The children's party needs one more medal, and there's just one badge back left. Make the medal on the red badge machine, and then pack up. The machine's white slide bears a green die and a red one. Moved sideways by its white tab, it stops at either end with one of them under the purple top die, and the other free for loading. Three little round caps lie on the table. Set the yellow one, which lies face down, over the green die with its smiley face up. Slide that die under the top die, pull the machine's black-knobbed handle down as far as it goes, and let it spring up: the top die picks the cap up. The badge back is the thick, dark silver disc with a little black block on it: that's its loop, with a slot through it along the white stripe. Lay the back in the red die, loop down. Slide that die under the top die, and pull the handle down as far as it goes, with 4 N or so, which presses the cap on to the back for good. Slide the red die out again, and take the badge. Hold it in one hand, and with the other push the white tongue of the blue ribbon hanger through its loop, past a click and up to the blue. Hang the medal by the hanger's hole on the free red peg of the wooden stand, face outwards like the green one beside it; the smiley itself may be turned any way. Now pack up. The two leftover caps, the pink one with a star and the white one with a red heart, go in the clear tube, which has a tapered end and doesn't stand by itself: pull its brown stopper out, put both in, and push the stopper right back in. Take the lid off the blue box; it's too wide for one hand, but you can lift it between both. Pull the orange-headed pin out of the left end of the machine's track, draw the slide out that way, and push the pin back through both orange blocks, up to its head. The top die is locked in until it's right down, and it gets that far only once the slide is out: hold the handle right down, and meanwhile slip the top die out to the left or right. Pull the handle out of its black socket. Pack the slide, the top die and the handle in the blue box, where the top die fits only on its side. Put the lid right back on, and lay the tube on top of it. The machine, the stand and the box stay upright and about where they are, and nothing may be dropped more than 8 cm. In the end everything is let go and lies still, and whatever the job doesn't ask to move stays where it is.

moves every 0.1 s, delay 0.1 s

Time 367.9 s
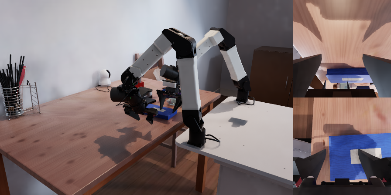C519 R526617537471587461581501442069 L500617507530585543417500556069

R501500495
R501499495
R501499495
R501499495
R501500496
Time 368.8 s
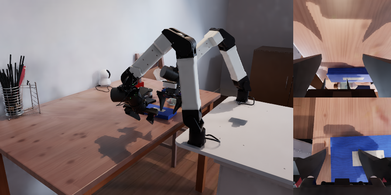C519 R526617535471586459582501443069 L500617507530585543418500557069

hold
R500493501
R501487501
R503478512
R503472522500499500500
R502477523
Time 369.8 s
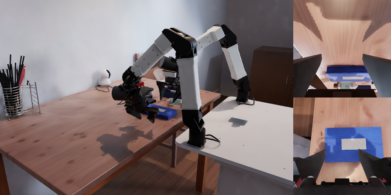C519 R526607549472586458583500445069 L501617511531585543418501557069

R504511526500497500500 L506500531500496501500
R503513523 L505500532501496500500
R501511518 L503500526500496500500
R501511511 L502500521500497500500
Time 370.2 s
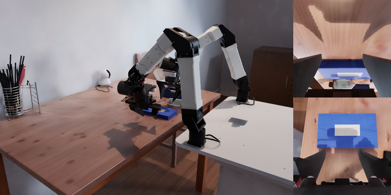C519 R527611559473586457585500447069 L505617522530585543417501555069

R501511505 L501500517
R501510502 L500501514501498500500
R501508502 L499501513
R500507503 L499500512
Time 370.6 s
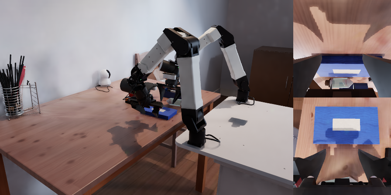C519 R528614560473586457585500447069 L506617526529585544416501554069

R500507503 L499499511
R501507502 L499500510501498501500
R501507502 L500500510
R501505502 L499500508
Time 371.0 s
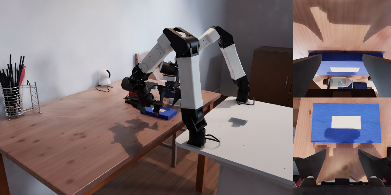C519 R528616560473586457585501447069 L507617530529585544415501553069

R501503502 L498500505
R501501502 L498501503
L497501503
L497500503
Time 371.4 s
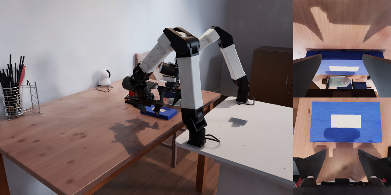C519 R527617561473586457585501447069 L507617531529585545415501553069

L498500502
L498500502
hold
hold
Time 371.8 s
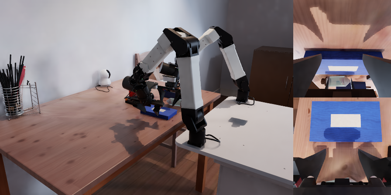C519 R528617561473586457585500447069 L507617531529584545415501553069

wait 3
R499508497 L501508501
R498513495 L502513502
R497511495 L502511502
R495504492 L503505505
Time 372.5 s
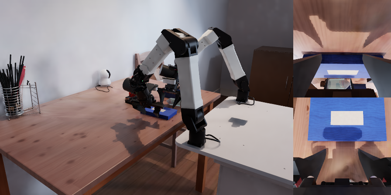C519 R528621560474586457585499447069 L507620532528585545415501553069

R493500491 L504502506
R493499491 L505501506
R494499495 L503501504
R494499496 L503501503
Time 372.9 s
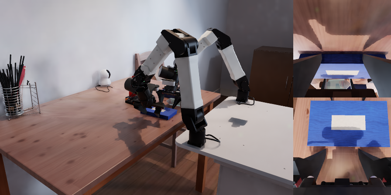C519 R527621557474586456585499448069 L508621534528585545415500553069

R494498495 L503500504
R494498494 L504499505
R495498494 L504499506
R495498494 L503498506
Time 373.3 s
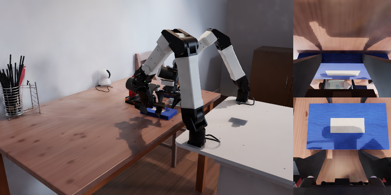C519 R525621556474586457585499447069 L509621535527586544415500552069

R495497494 L503497506
R495497494 L504497505503501498500
R495497494 L503497506503501498500
R495497494 L503497506503501498500
R495497494 L504497505503501498500
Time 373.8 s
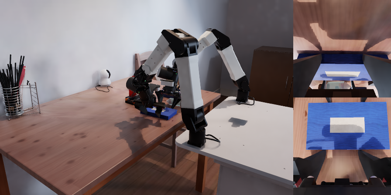C519 R525621557475587458585499447069 L509621535527586543415501552070

R495497494 L504497505503501498500
R496497494498500503500 L503497505503501498500
R496497494498500503500 L503497505503501498500
R495496494498499503500 L503497505503501498500
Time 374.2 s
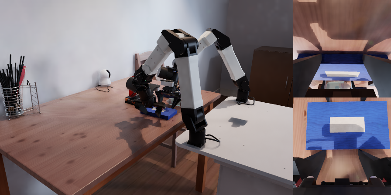C519 R525622557475587458584499446069 L509621535527586543415501552070

R495495494498499502500 L503497504503500498500
R495495494498499502500 L503497504503500498500
R496495494498499503500 L504497504503500498500
R496495494498499503500 L503497504503500498500
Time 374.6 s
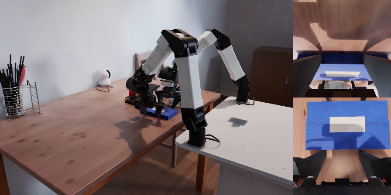C519 R525622557475587459584499446069 L509621535527586543415501552070

R496496494498499503500 L503497504502500498500
R495495494498499503500 L504497504502500498500
R496489494498499502500 L504491504502500498500
R496484494498499502500 L504485504502500498500
R496476494498499503500 L504479503502501498500
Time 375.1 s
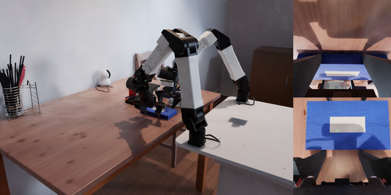C519 R526622557475588459584499446069 L509620536526586543415500552070

R497470493497499503500 L505476502502501497500
R497466493497499503500 L505473502502501497500
R497464492496499502500 L506470501502500497500
R500467496497499502500 L508473506501501497500
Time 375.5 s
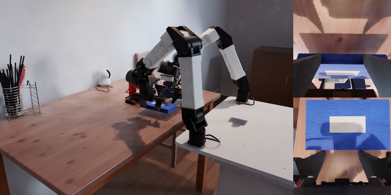C519 R525614557474588460584500446069 L508612536526586544415499552070

R502471501496499502500 L510476511501501497500
R507480513496499502500 L515486522501501497500
R510487522496499503500 L518492532502501497500
R512491527496499503500 L520496537502501497500
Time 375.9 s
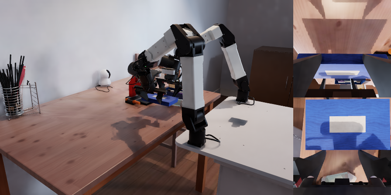C519 R528607562474588461583500445069 L511605541527586543416499553070

R512492527496499503500 L519497538501501497500
R511492527496499503500 L518497538
R512492527495499503500 L518497538
R512492526495499504500 L518497538502501498500
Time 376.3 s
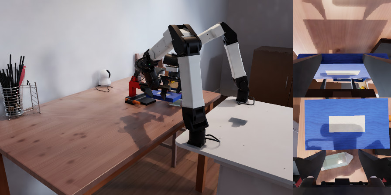C519 R534607576474589462582500443069 L517605554528586542416501555070

R513492526495499504500 L519497539502502498500
R512492526496499503500 L519497538
R513492526495499503500 L519497538
R513492526495499503500 L519497538502502499500
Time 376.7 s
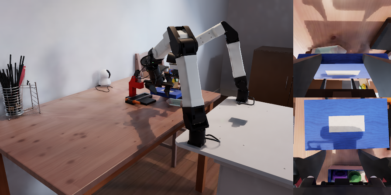C519 R540607589473589463581500441069 L522605568529586542417501556070

R513493526495499503500 L519497539
R514493525495498503500 L519497538
R514492524495498504500 L519497537501502499500
R514492523495499504500 L519497536
